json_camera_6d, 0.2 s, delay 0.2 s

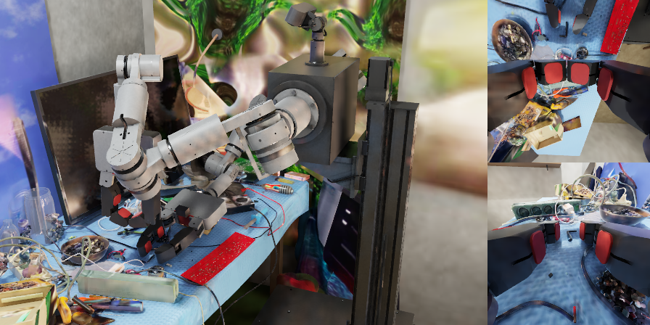R -278 270 1722, -54 52 -66, -83 -18 53, 57. L -302 186 1577, 0 94 35, 93 13 -36, 0. Camera 866, 0 -94 -34
{"right": {"position": [-0.278, 0.270, 1.722], "rotation": [-0.152, -0.834, -0.531, -0.830, -0.183, 0.526], "gripper": 0.057}, "left": {"position": [-0.302, 0.186, 1.577], "rotation": [0.378, -0.319, 0.869, 0.926, 0.131, -0.355], "gripper": 0.000}}

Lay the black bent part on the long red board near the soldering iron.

{"right": {"position": [-0.278, 0.272, 1.723], "rotation": [-0.153, -0.831, -0.536, -0.830, -0.186, 0.526], "gripper": 0.001}, "left": {"position": [-0.302, 0.186, 1.577], "rotation": [0.380, -0.319, 0.868, 0.925, 0.130, -0.357], "gripper": 0.000}}
